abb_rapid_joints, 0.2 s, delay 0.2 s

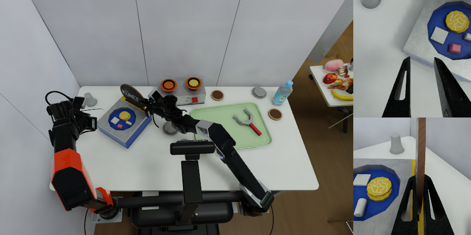R joints 49 142 -107 -31 8 -1, 426 182 158, 54 83 -9, 84 -55 0, 5. L joints 23 79 -68 33 -23 21, 302 384 195, 70 -9 -71, -13 -99 1, 25. Camera -169 40 955, 53 -2 -85, -1 -100 1
T_ROB_R: MoveAbsJ [49.0,141.8,-107.3,-30.7,8.4,-1.5], vmax, fine, tool0;
T_ROB_R: g_MoveTo 5.5;
T_ROB_L: MoveAbsJ [22.7,79.5,-67.7,33.3,-23.4,20.8], vmax, fine, tool0;
T_ROB_L: g_MoveTo 25.4;

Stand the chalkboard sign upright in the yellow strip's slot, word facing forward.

T_ROB_R: MoveAbsJ [49.0,141.8,-106.8,-30.8,8.6,-1.4], vmax, fine, tool0;
T_ROB_R: g_MoveTo 0.0;
T_ROB_L: g_MoveTo 26.7;
